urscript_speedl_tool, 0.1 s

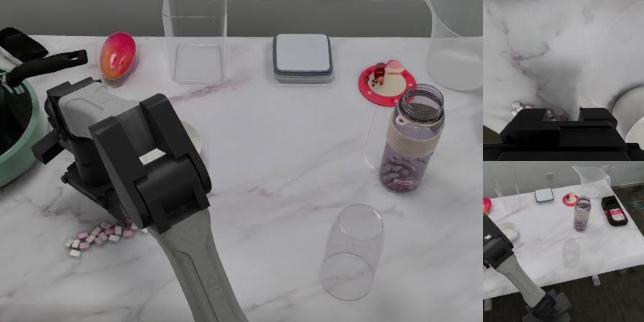R -189 929 609, 2 100 -1, 62 0 78, 16. Camera 941, 0 79 62, 100 0 0

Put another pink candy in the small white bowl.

speedl(in_tool([0.009, -0.013, 0.020, 0.04, 0.00, 0.01]), a=5)
rq_move(255)
